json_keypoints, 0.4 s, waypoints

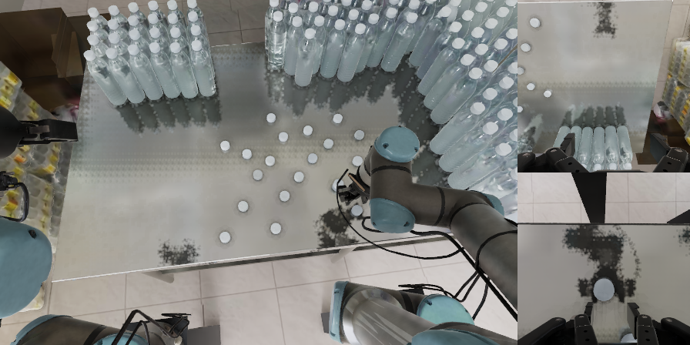R 322 -258 40, 0 0 -100, 0 100 0, 43. L 373 363 413, 47 0 -88, 1 100 0, 87. Camera 55 27 866, 42 -3 -91, -11 -99 -2
{"right": {"points": [322.4, -258.9, 160.2, 322.1, -289.8, 40.1, 321.9, -227.0, 40.3]}, "left": {"points": [317.4, 363.2, 519.5, 373.8, 416.4, 413.5, 372.8, 309.4, 413.2]}}

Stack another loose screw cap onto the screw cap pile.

{"right": {"points": [300.2, -266.7, 135.7, 299.7, -297.5, 15.6, 299.6, -235.1, 15.8]}}
